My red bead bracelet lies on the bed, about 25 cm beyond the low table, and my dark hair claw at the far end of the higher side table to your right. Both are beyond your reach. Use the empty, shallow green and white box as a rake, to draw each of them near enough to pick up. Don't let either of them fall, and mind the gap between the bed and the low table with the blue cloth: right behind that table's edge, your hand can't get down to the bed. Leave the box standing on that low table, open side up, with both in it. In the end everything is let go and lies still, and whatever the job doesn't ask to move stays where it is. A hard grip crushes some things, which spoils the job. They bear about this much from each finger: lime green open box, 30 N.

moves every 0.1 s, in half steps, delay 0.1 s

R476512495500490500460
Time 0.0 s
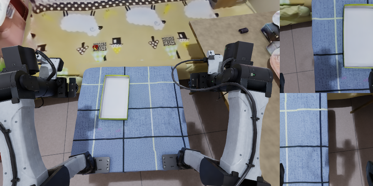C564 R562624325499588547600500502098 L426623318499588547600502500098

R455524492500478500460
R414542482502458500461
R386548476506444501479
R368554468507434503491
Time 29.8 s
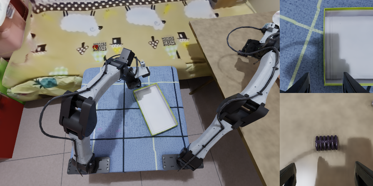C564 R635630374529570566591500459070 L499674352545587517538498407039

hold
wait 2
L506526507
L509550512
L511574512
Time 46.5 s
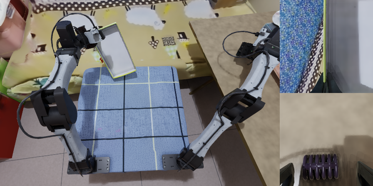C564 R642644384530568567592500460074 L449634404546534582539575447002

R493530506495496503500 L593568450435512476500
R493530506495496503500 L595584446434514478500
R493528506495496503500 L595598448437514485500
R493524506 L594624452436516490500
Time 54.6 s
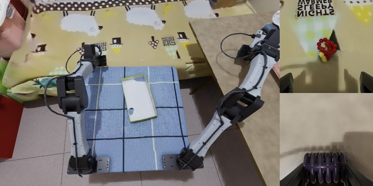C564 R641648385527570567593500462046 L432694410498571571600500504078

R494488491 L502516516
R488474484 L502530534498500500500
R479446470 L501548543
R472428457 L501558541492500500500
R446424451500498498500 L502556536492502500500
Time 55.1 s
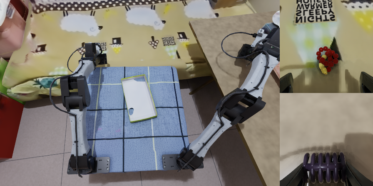C564 R639643382527570566593501462046 L432698417497570571600500504078

R423430450500494498500 L502548538
R387460453498488500500 L503540530
R358486468498482500500 L502540520
R339506476496478501500 L504538509
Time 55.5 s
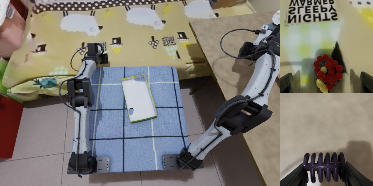C564 R625630373525568569594500466045 L431705424498571570600500504078

R341514476496480501500 L503536505
R348514472496482501500 L504530501
R352512470496484499500 L504526501
R354514471496486499500 L504520499
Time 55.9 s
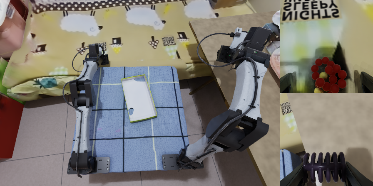C564 R592630367512568572598501483045 L431710425498571570600500504078

R357518473496488499500 L503514497
R361534476496490499500 L505510495
R364548479495490497500 L505508493
R371570482493492497500 L505508495
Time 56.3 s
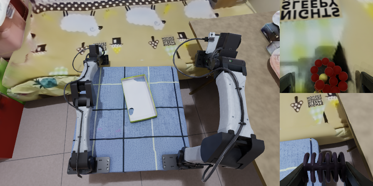C564 R565631362502567574600501496045 L431711426498571570600500504078

R375582483491492498500 L505510493
R382596485491494498500 L503508495
R385600489493496495500 L503506495
R387604488493496495500 L503506497
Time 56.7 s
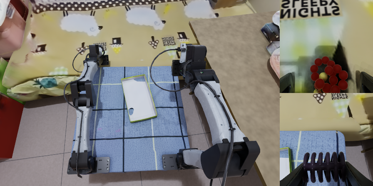C564 R540643360493567574600502508045 L431711425498572569600500504078

R389604488493496495500 L502506498
R389610490492496493500 L502506498
R388620492490496492500 L502504498
R387630490488496490500 L502504498
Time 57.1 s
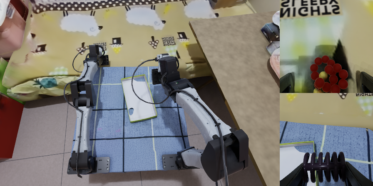C564 R520653357486565574599503517046 L431711425498572569600500504078

R387630490490496490500 L502504498
R402630491492498492500 L502504498
R416636490492500490500 L502504498
R457644491492504490500 L502504498
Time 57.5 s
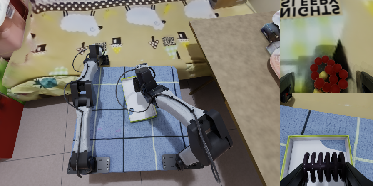C564 R498669356479566572597503526046 L431711425498572569600500504078

R488648494491508488500 L502504498
R513628495491510488500
R515604495491508488500
R513574495493506489500
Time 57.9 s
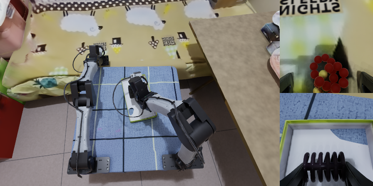C564 R494687355479567571597503526046 L431712425498573569600500504078

R511560495495506489500
R511552495493506489500
R513548493493506489500
R511544493493504489500
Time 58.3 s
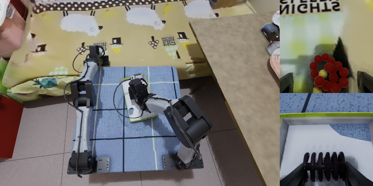C564 R494689355479567571597503525046 L431712425498573569600500504078

R511542493493504489500
R511542495493504489500
R511542495495504489500
R509532496496504491500
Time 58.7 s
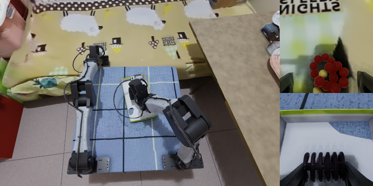C564 R494693355481569570597501525046 L431712425498573569600500504078

R505516497499502494500
R502506500
R502504500
hold
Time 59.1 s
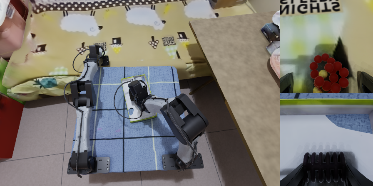C564 R495694355484569570597499524046 L431712425498573569600500504078

hold
hold
R500500500500500500526 L500498502500500500495
R500500500500500500526 L500498502500500500495
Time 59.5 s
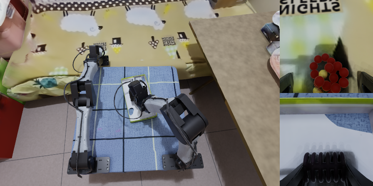C564 R495694355484569570597499523051 L431712425498573569600500504077

R500500500500500500514 L500498502500500500492
L500498502500500500492
L500498502500498500492
L498496502502498500492
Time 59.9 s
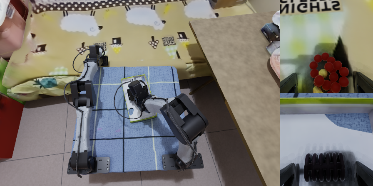C564 R495694355484569570597499523071 L431712425498573568600500504065

L498496502502498500492
L498498502502498500492
L498498502502500500492
L498498502502500500492
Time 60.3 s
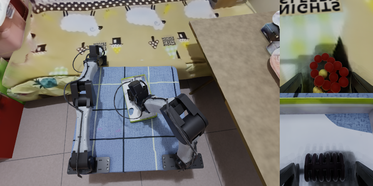C564 R495695355484569570597499523071 L431712425498573569600500504052

L500500500500500500492
L502502500500500500492
L500502500500500500492
L500502500500500500492
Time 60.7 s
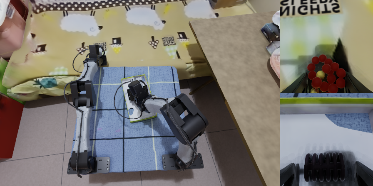C564 R495695355484569570597499523071 L431712425498572569600500504040

L500502498500500500492
L500502498500500500492
L500504498498500500492
L501506496498500498495
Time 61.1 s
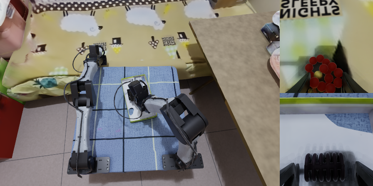C564 R495695355484569570597499523071 L431711425498572570600500504036

L499504496498500500506
R500478498
R501456496 L502504498
R500410492
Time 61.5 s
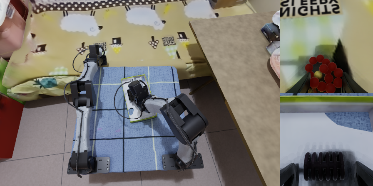C564 R496695354485571569597498523071 L431712425498572569600500504036

R498356498508500507500
R520326506513504511500
R547320510515508513500
R592352500508510510500
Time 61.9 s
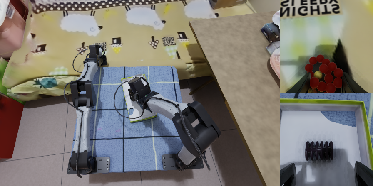C564 R501679349488574566597496523071 L431712425498572569600500504036

R627380498504512509500
R639396491502510508500
R639408481499506506500
R636418476497504505500
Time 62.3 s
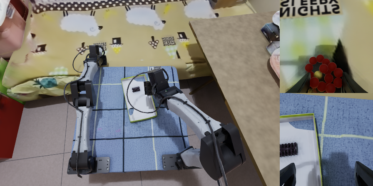C564 R526664347496576565600497509071 L431712425498572569600500504036

R634420474497502505500
R605420485501498506500
R577418495508494507500
R533434501510488506500
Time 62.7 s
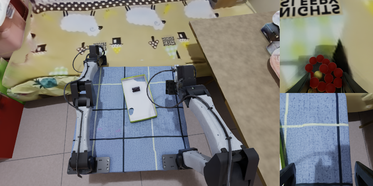C564 R547659343501580560600497501071 L431712425498572570600500504036

R507450503511488504500
R491456504511488504500
R493458504511492504500
R495458503511494504500
